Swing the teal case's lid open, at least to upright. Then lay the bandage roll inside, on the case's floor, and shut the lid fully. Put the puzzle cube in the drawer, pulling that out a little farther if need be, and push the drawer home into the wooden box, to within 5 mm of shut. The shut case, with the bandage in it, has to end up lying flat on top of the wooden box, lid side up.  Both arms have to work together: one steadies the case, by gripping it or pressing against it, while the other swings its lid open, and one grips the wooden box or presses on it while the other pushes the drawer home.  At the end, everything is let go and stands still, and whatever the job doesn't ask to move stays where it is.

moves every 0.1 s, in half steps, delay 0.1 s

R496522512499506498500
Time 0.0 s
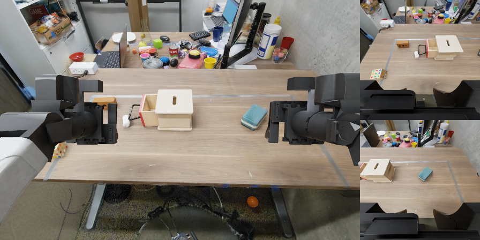C546 R565601332503566575600500497074 L442604334502569573600501497075

R494544525499514496500
R490570548504528494500
R490606561504542492500
R492636577505558492500
R498648588509570488500
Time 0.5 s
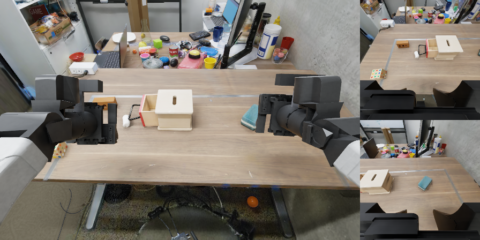C546 R561603345512553584599498487074 L442604334502569573600501497075

R500634600517578489500
R506620604524582489500
R516610590524576489500
R521594582524568489500
R536574559518554491500
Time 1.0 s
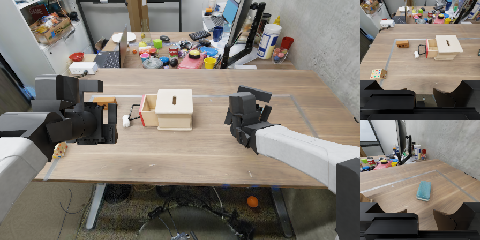C546 R557626370548537580586498450074 L442604334502569573600501497075

R547568542512542493500
R539560524505524496500
R527556516499510496500
R521546505495506498500
R513540502493504498500
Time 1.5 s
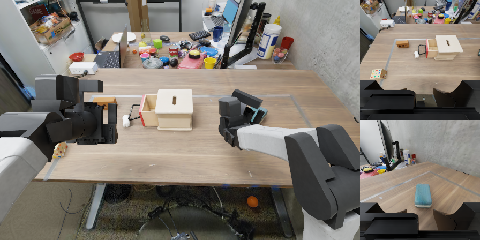C546 R561634379562528573576501435074 L442604334502569573600501497075

R506528494495502498500
R504520488
R504520488495502498500
R506522487493504498500
R508524487493504498500
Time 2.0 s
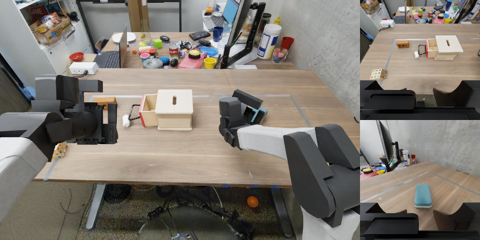C546 R561634380562527573576501435074 L442604334502569573600501497075

R506522487495502498500
R505520490
R505520490495502498500
R506524487493502498500
R506524487493502498500
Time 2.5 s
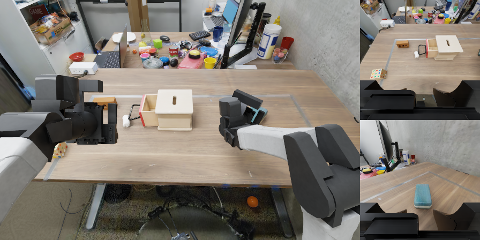C546 R561634380563527573576501435074 L442604334502569573600501497075

R506524487493502498500
R506522487493502498500
R504522488493502498500
R504522488495502498500
R505520490
R505520490
R511534490494504496500
R517546489491504493500
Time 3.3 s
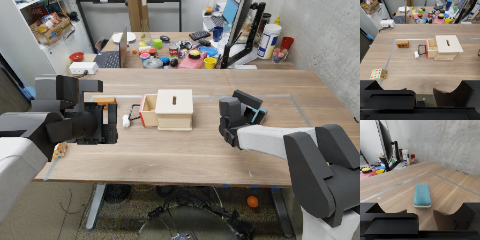C546 R562634379563527573575501434074 L442604334502569573600501497075

R524556491494504489490
R531570491493504486490
R540586488489506483500
R544596486486506479500
R544594486488506479500
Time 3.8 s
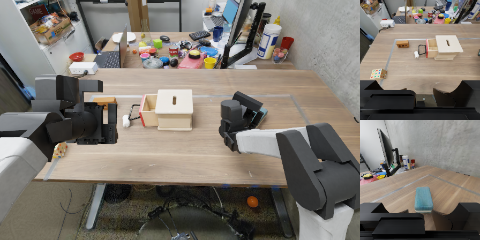C546 R564636383565519574574505433065 L442604334502569573600501497075

R541592485486506479500
R533576498488502483510
R526562512491500488510
R522554513493498492505
R518548515494498494500
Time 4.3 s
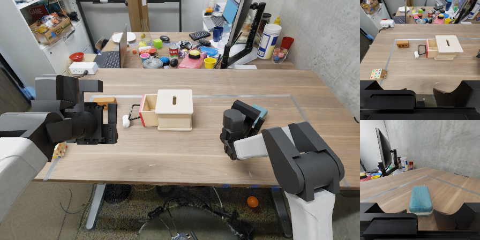C546 R569644385568512573573501432075 L442604334502569573600501497075

R516544515494498496500
R514546514492498496500
R513548512493498498500
R512550510493496498500
R510546511494496500500
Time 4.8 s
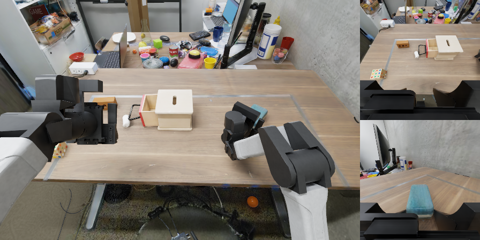C546 R572648387568511572573500431075 L442604334502569573600501497075

R510544509493496498500
R507538508496498499500
R506536504495498498500
R502522499496498499500
R497508497498498501500
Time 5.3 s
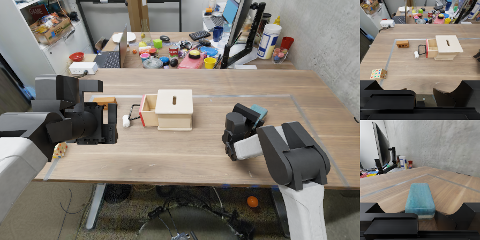C546 R573651389568511572573500432075 L442604334502569573600501497075

R497508497
R499508496
R497508499
R497508497
R497508497
R497508497
R497508499
R499508498
R499508498
R499508496
R497508497
R499508496
R499508496
R498510494
R497512492496498499500
R497512491496496499500
R496512489494496500500
R496514489494496500500
R496512489494496502500
R499508492496498501500
R503504497500500500500
R503502497
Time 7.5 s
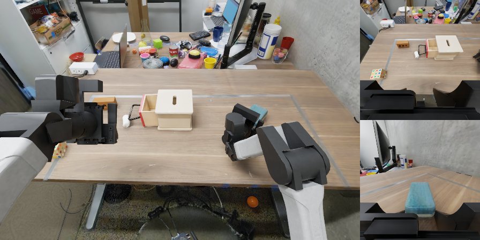C546 R573652388568512573573498432075 L442604334502569573600501497075

R501504497
R499506496
R499506496
R499506496 L512512504496510501500
R501506496 L525524510494520502500
R501506496 L545526518493540505495
R501506496 L562526524494556506495
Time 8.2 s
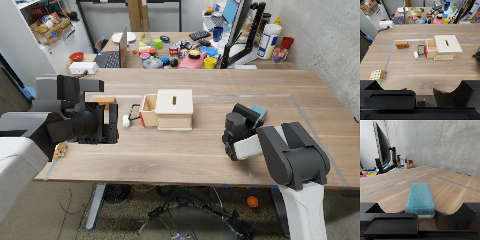C546 R573651389568511573573499432075 L444604335504569573600501493075

R501506496 L580536522490574508488
R501506496 L590542520489584510493
R499506496 L599548520487592511486
R499506496 L600554517487596511495
R501506496 L599552520491598510487
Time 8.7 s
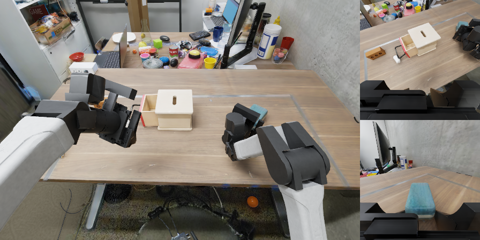C546 R573651389568511573573499432075 L458612339530576558586504450056

R501506496 L599548521493598509493
R501506496 L597546520495598508486
R501506496 L595546521495596508495
R499506496 L584544521496586506487
R499508496 L576542521499578503493
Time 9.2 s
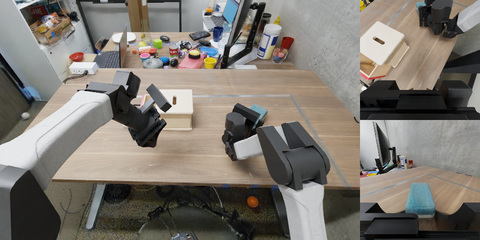C546 R573651389568511573573499432075 L476622342550583524543500410036

R501506496 L557532517501562502490
R501506496 L545526513502548499500
R501506496 L524514506503530501500
R499506496 L507506502503514501500
R501506496 L501506497500506500500
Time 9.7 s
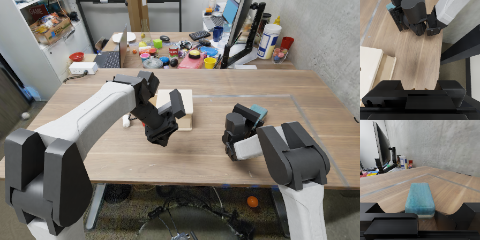C546 R573651389568511573573499432075 L484626344554584507513500401027

R501504497 L501508497
R501504497 L501508497
L501508497
L501508497
R499504498 L501508497
R499504498 L501508497
L501508497
L503508497
L503508497
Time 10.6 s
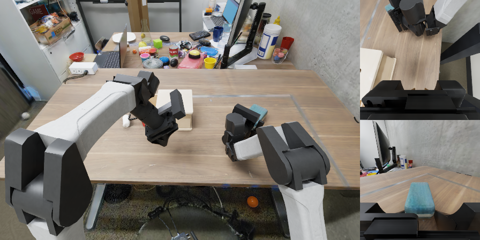C546 R573652388568511573573499432075 L484626344554584507511501401027

L501508497
L499508498
L499508498
L499508498
L501508497
R500500500 L501508497
R500500500500500500460 L499508498
R500500500500500500460 L499508498
R502500499500500500460 L499508498
R502500499500500500460 L499508498
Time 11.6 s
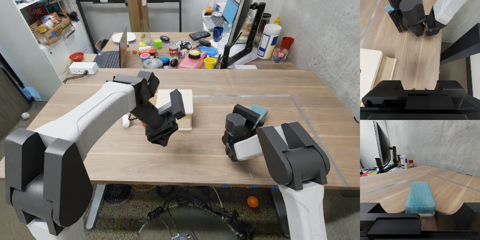C546 R573652388567511573574499432071 L484626344554584507511501401027

R500500500500500500460 L499508498
R500486500 L499508498
R500474500503500501490 L499508498
R496464495502498499490 L501506497
R490456489500498500490 L501504497
R474444480499492498490
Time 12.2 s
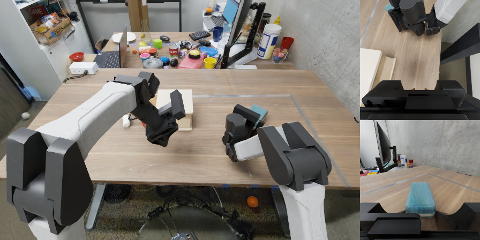C546 R573652387567512573574498433071 L484627344554584506511501401027

R459430475502486499490
R426428459506476500490
R401430451509468501490
R386442437509462501490
R381454430506460500490
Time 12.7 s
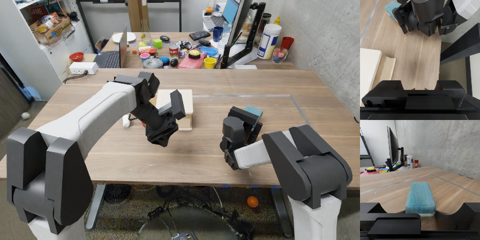C546 R562645377557513581582497443071 L484627344554584506511501401027

R382460426504460501490
R384464425504462501490
R387464424506468504490
R391466423508474505490
R391468423508476505490
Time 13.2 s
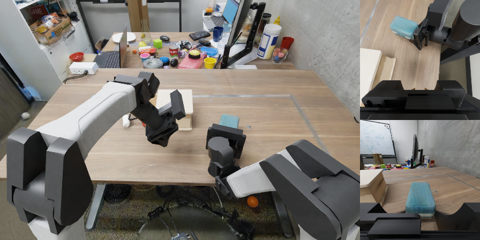C546 R537642360533514593594496467071 L484627344554584506511501401027

R393472422506480506490
R397478422506480506490
R402480425507480508490
R409508426501476502490
R413532431497472497490
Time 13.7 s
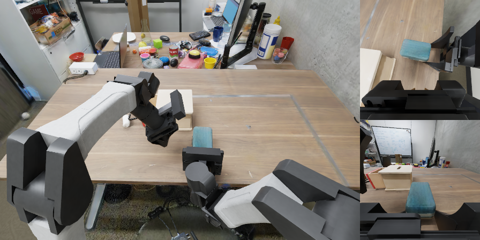C546 R513642342511514598599496490071 L484627344554584506511501401027

R425534440499472496490
R434540447499474496490
R453546459496480495490
R464544471498484494490
R479542484499490496490
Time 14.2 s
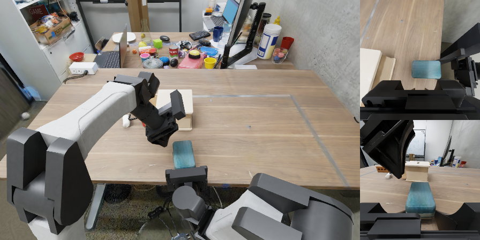C546 R499647330492513599600497508071 L484627344554584506511500401026

R490544491498494494490
R494540496498498494490
R494532500
R494524500
R494524500
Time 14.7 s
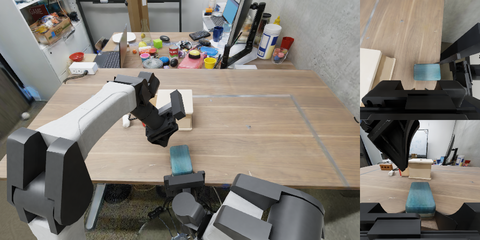C546 R497651329490513599599498511071 L484627344554584506511500401026

R492508503500500500490
R491494510501502504490
R490494508
R490494508
R490494508
R490494508
R490496508
R492496507
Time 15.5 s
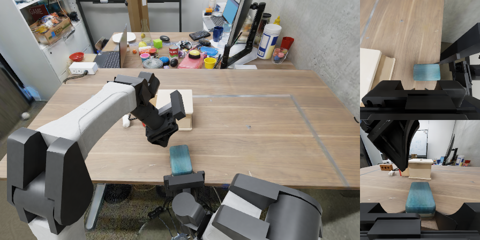C546 R497651330490512599599498511071 L484627344554584506511500401026

R494496506
R494496506
R493496505
R493496505
R493496505
R494496506
R494496506
R493496505
R493496505
R494496506
R497496503 L513494506503498503500
R500498500500500500490 L526490514504498505500
L555496516503496514500
L576498521505496519500
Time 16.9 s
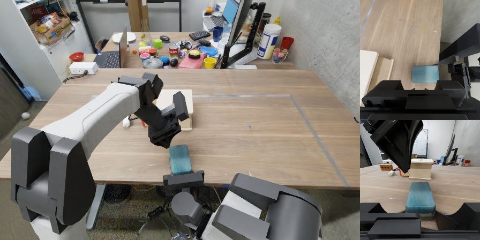C546 R496651330490513599599498511071 L488628343553585504510499401026

L595502521506494528500
L601506521505490532500
L586516526508488529494
L566524529509486524494
L530544523507486519495
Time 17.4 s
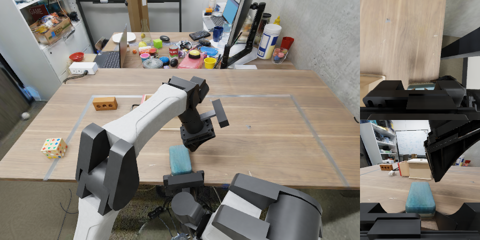C546 R496651330490513599599498511071 L510634342537593500507497400022

L508560523507488514500
L495556521509490507500
L488554513505494507500
L479526518507496502500
L474494529514496497500
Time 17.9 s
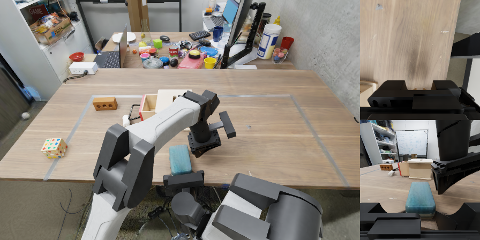C546 R496651330490513599599498511071 L513646344531595502511499401018

L472484523513498495500
L466470519511498496500
L466450519512500493500
L468440516512500493500
R503498501 L472424523514500493500
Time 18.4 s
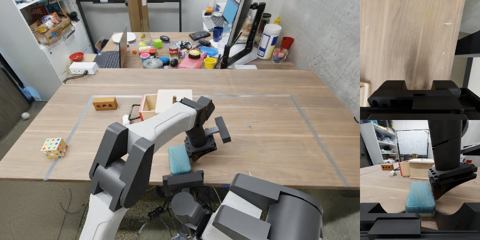C546 R496651329488513598599498512071 L510650343531595502512498401018

R504498501 L477412530518498491500
R504498501 L475408530519498493500
R505498502 L470402530519498493500
R505498502 L459410521515500495500
R505498502 L447422513512500498500
